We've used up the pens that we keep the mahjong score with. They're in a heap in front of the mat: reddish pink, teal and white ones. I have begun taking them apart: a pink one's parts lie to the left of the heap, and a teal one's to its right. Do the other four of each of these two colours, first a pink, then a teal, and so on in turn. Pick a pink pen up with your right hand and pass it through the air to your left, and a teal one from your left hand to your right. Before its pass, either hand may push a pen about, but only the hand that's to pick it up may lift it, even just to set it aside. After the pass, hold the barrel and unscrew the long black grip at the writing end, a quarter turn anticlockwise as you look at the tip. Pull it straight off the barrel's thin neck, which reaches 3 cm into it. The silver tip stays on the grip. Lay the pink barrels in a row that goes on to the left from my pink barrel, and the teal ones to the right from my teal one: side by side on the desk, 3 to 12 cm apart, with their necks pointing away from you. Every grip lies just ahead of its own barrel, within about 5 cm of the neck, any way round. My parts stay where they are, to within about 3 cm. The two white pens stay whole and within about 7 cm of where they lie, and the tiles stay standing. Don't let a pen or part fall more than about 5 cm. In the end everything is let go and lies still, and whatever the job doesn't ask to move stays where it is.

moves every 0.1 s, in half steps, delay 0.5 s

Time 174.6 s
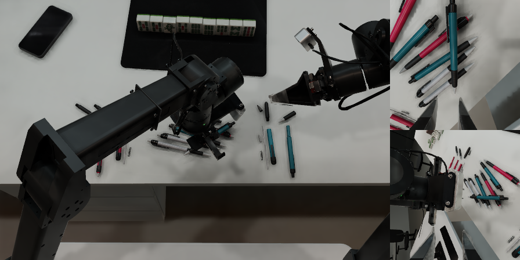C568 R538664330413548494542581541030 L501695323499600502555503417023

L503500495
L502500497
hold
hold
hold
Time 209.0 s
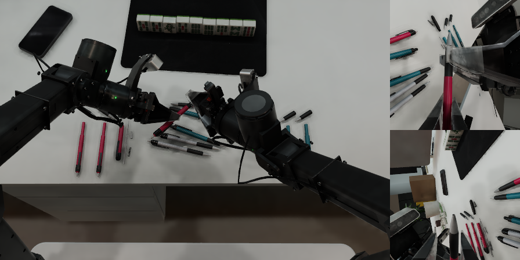C568 R499677338429542556533591474032 L492680328588547494539422451010

R493506477489458487500 L486502504546514492491
R492506474487460487500 L487500502548514493491
R493506473484462488500 L487500502549514492491
R494508471484464488500 L489500503546514492491
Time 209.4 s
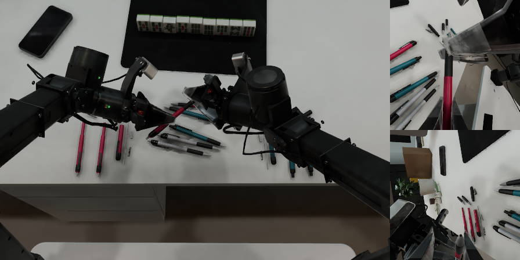C568 R497675337419545538542589483033 L489681328590544498531434432010

R495508469483466490500 L489502503544514493491
R497508473486476492500 L491500504532510493491
R497506473485478494500 L492502502529508494491
R495504476484476495500 L490504501532510493491
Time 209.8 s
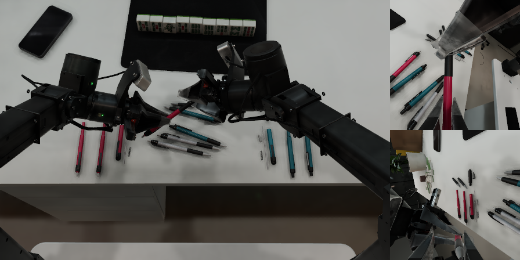C568 R495674335416552515551585489033 L487682328592540501521454414010

R495504476486478496500 L491504499528508496491
R501504479488488497500 L496502500518506497491
R502502485494494499500 L497500501507502500491
R499500490
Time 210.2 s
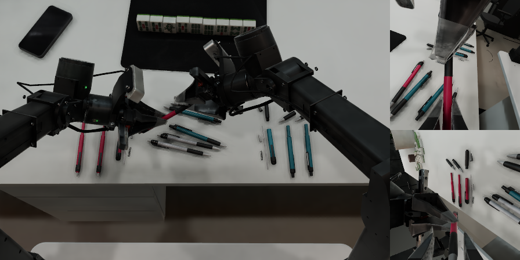C568 R494675332418557496557582493033 L486682328594535503512475404010

R501500491
R501500491
R500500493
R499500497
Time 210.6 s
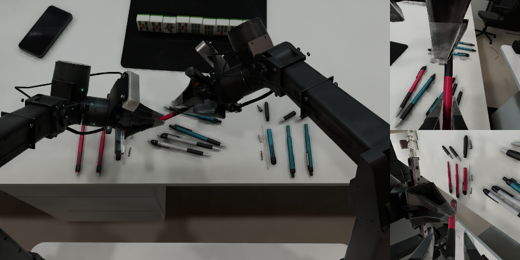C568 R493675330420558488559580493033 L485682328594534503509485402010

hold
hold
hold
hold
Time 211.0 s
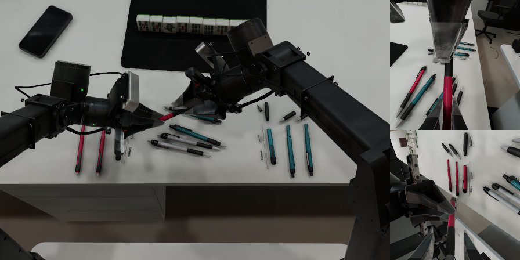C568 R494675329420558487559580493033 L485682328594534503509485402010

R499498497498500499482
R499498495498498499482
R499500495498498499474
R499500497498500499484
R498500499499500502492
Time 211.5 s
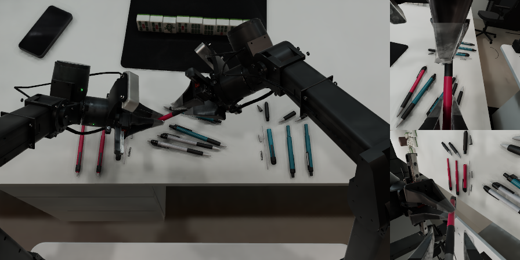C568 R493675329420558486559580493030 L485682328594534503509485402010

R498500499499500502492
R500500500500500500492
R498498499537474508492
R500500500575446514492
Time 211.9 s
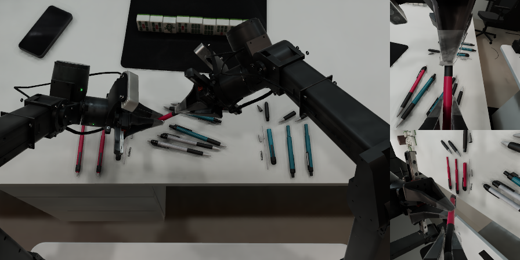C568 R493675329420558485560580493009 L484682328594533503509484402010

R500500500600428519492
R498498499607424519492
R499498497609424520492
R499500497609424520492
R498498499609424520492
R498498499609424520492
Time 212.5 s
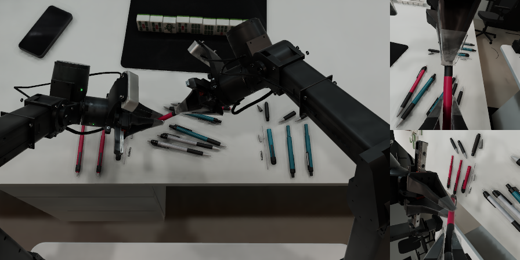C568 R494675329420558485547576544009 L484682328594533503509484402010

R516486500572450512492
R533474503534476506492
R554460506509492501492
R565450508
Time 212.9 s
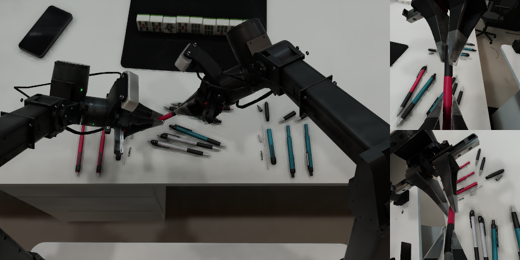C568 R494676329420558485506532595009 L484683328594534503509485402010

R545466503
R518484497
R501496491
R500496496
